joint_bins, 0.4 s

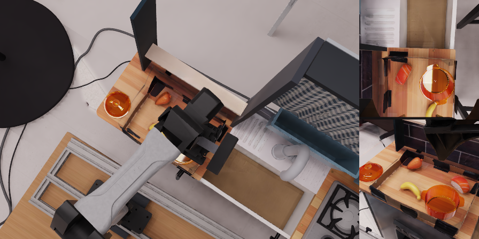R joints -12 87 78 -73 14 77, 277 -59 154, 8 -27 -96, -100 -1 -8, 44. Camera 196 -83 953, 13 7 -99, 53 -85 1

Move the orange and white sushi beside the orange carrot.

127 147 112 150 130 177 151
